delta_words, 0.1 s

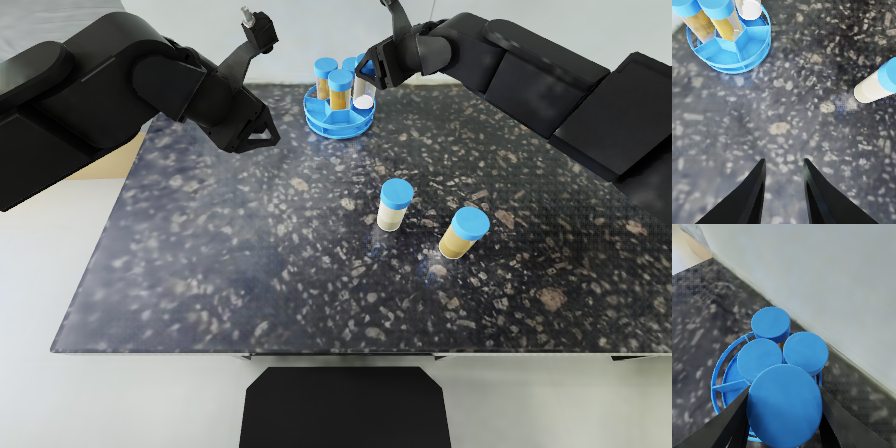R 61 332 530, -61 55 56, 69 3 72, 47. L -98 296 319, 43 82 37, 65 -1 -76, 29. Base. Camera 458, 0 87 50, 100 0 0

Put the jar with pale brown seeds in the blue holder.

R down 1 tipaway 0 close 44 L right 0 tipaway 0 open 1 B500500500
